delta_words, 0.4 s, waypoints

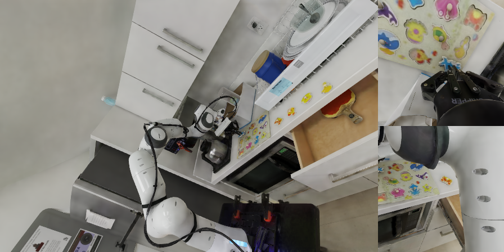R -279 534 1157, -7 100 5, -99 -7 15, 11. Camera 567, -32 16 93, 46 89 0

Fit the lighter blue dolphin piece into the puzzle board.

R up 4 away 10 cw 1 close 11
